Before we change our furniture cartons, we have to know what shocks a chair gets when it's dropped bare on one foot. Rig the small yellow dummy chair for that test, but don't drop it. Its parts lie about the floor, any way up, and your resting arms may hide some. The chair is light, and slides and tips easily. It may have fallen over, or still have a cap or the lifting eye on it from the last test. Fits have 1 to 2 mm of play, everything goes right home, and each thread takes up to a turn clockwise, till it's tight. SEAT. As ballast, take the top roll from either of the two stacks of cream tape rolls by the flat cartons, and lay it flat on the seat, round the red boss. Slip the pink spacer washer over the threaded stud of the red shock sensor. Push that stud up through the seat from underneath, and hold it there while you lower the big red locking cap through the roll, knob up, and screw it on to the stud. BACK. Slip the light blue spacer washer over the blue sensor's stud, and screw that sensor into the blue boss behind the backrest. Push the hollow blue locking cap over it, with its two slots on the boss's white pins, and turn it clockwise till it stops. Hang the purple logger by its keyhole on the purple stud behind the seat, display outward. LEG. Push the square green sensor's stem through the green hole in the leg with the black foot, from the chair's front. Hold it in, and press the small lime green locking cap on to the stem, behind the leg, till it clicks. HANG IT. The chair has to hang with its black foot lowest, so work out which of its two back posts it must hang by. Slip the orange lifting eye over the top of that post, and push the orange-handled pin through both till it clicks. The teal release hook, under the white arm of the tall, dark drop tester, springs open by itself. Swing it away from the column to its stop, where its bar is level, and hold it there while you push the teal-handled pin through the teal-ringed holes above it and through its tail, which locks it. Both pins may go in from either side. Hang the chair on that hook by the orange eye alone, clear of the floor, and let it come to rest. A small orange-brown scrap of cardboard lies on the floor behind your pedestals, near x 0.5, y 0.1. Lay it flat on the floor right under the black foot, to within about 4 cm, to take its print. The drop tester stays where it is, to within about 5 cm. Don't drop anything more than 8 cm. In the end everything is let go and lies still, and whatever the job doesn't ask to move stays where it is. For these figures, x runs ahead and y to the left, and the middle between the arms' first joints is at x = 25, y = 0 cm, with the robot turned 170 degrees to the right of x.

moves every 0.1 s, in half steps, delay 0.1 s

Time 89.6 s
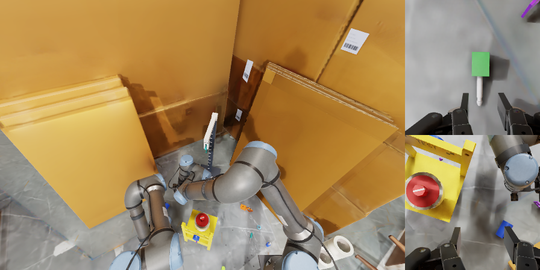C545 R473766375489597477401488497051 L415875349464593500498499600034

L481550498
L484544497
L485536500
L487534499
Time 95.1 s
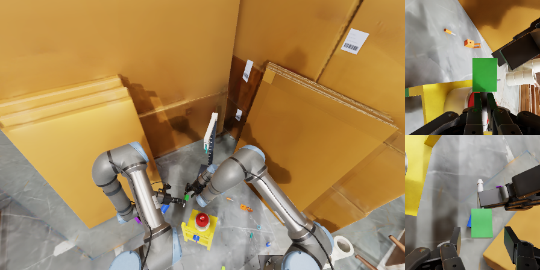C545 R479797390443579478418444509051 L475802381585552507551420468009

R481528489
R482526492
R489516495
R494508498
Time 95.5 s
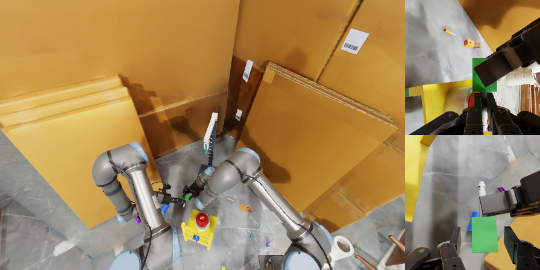C545 R475803388443579477418444509051 L475802381585552507551420468009

hold
hold
R500500500500500500460
R500500500500500500460
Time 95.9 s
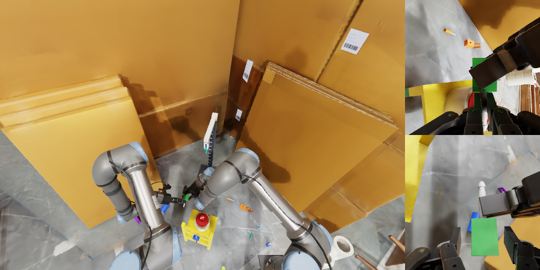C545 R475803388443579477418444509051 L475802381585552507551420468009

R500500500500500500460
R500500500500500500465
R500500500500500500473
R500500500500500500473
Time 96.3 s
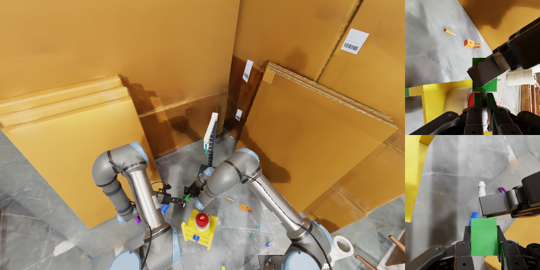C545 R475803388443579477418444509027 L475802381585552507551420468009

R500500500500500500473
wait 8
L500500500502500501518
L500500500502500501518
L500500500500500500518
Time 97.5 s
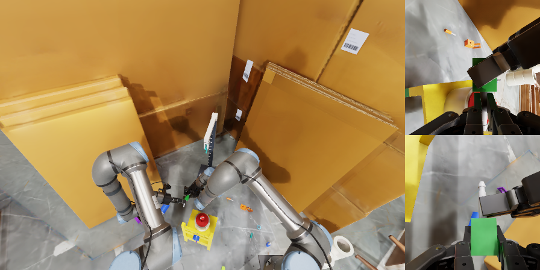C545 R475803388443579477418444509027 L475802382585552507551420467013

L502500496498500499510
hold
hold
hold
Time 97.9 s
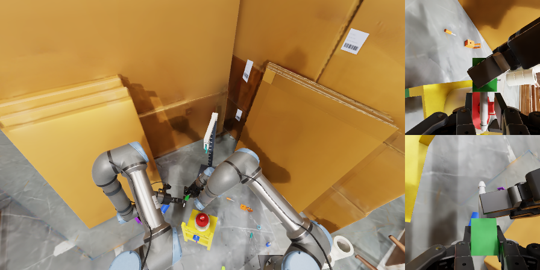C545 R475803388443579477418444509027 L475802382585552507551420467026

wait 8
L481488498
L460476496
R512516514502502494490 L440458494504504502500
R521534527503502488490 L435450489505508504500
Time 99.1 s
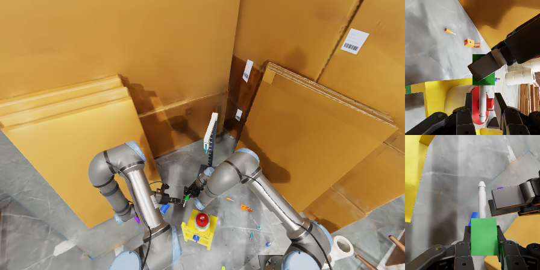C545 R475804388444580477417445510027 L469799380585552506551420468026

R544570556508506475490 L463444460511532516500
R557592575511508465490 L495444435518552525500
R568608586514512458490 L527444412524572534500
R567608588514510458490 L533444408526576535500
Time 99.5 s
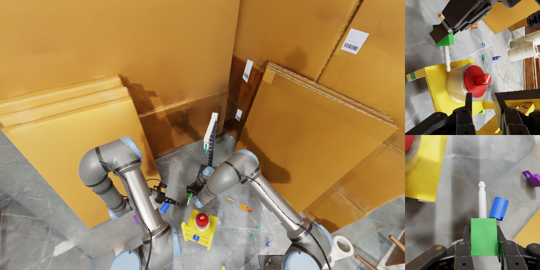C545 R483816398457589483410458510027 L466790372579560492550428451026

R568612584511510459490 L539444404527578538500
R568612579508510460490 L538444406527578538500
R568620564501510463490 L541446404527578538500
R566626550493508465490 L540448406527578538500
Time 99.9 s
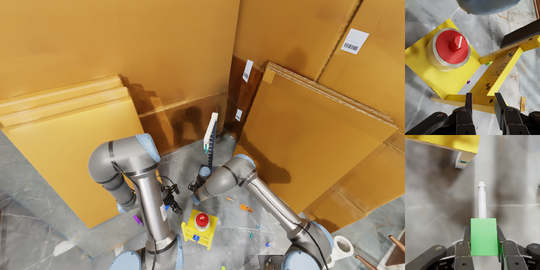C545 R496840414484598492402485515027 L474779351548582469528452417026

R550626519479508473490 L543450405528578536500
R534618497469510482490 L545452406530578537500
R499600456452514499490 L549456406530578537500
R473586432445518511490 L551458407532576538500
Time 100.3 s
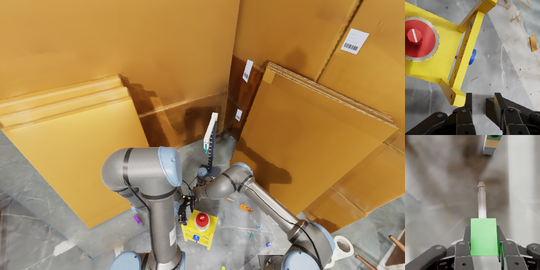C545 R503859415495597477402500521027 L481771335515594469496469405026

R462560427450518515490 L553462407533576536500
R470544444461514514490 L556464406533576536500
R486520472479506508490 L558480412530572532500
R495508491492502503490 L559492419529568530500
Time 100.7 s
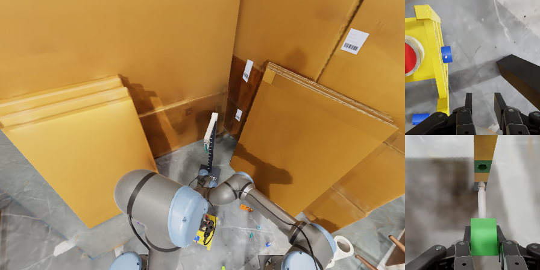C545 R497870403485586451405500530027 L490765317481598489456482412026

L559516429528560525500
L561530435527556523500
L561556444525548517500
L563572451522546514500
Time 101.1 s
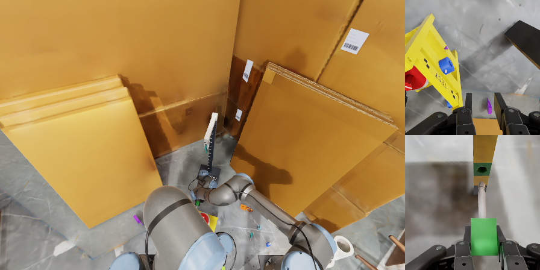C545 R497871403484585450405500530027 L501768304466592517428486432026

L560598461520538509506
L560612467517532505506
L558630472515526500508
L559638475515524500500
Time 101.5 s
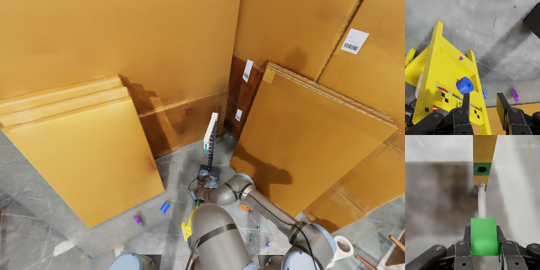C545 R497871403484585450405500530027 L513789296468587538414489451032

L557644479514524497505
L559644480514524497500
L557644479514524497505
L560644478515522500500
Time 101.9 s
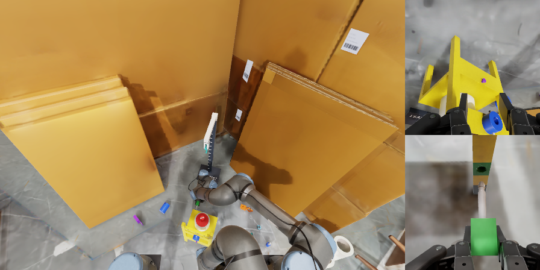C545 R497871403484585450405500530027 L521813292474583549408494462037

L560642478515522500505
L558642477513524499500
L556642476513524499506
L559644475514524497500
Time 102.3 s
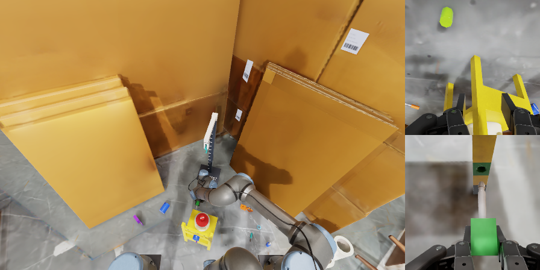C545 R497871403484585450405500530027 L532839288482578560403497475042

L559644475514522497506
L556642476513524499500
L545612482511518500500
L532582486509514499500
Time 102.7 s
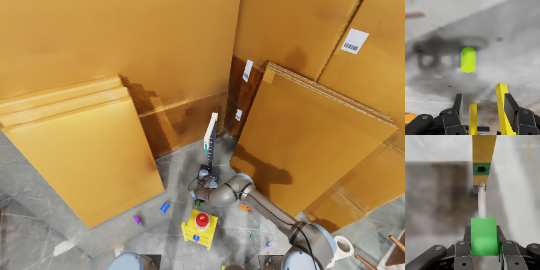C545 R497871403484585450405500530027 L542865284492573568401499489048

L518538493504506500500
L509516495
hold
L507498499
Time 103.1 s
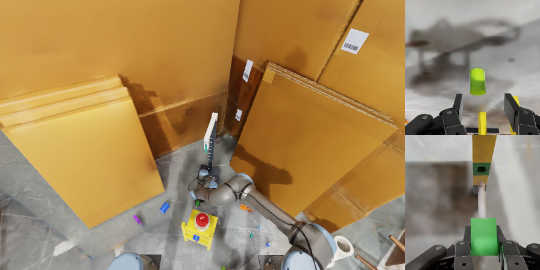C545 R497871403484585450405500530027 L544873283495571570400499494049

L507498499
L507498499
L504498500
hold
hold
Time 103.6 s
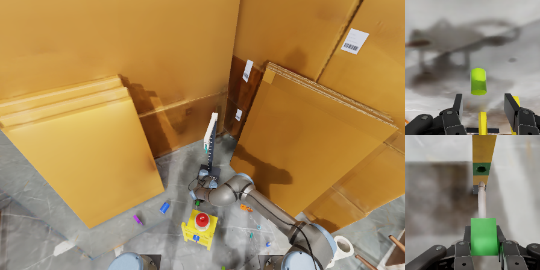C545 R497871403484585450405500530027 L545873283495571570400499494049

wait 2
L501514513
L500528526500504500500
L497542538
L493544541
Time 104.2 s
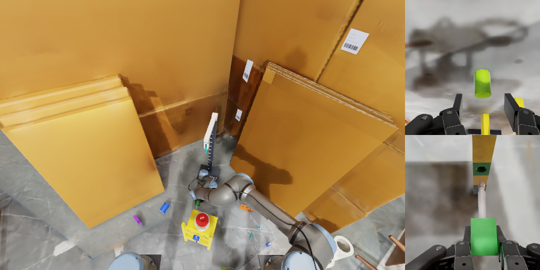C545 R497871403484585450405500530027 L546877287497571570400500496049

L494540539
L492536534
L492530529
L493528527
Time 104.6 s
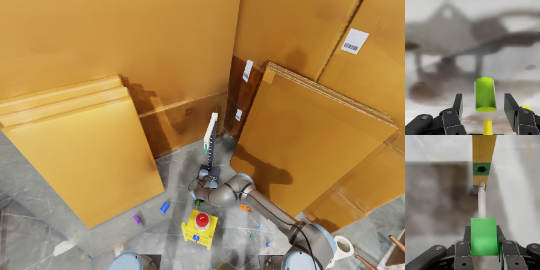C545 R497871403484585450405500530027 L546882292497571570400500496049

L493518517
L495510507
L496504500
L496502500
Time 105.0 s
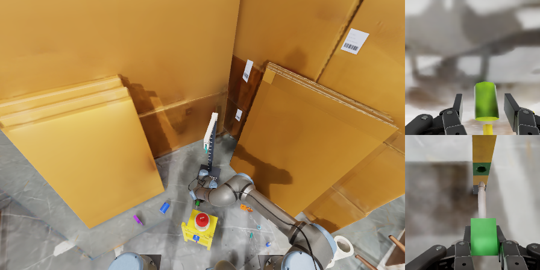C545 R497871403484585450405500530027 L545885295497571570400500495049

L494502499
L494502499
L494502499
L496502500
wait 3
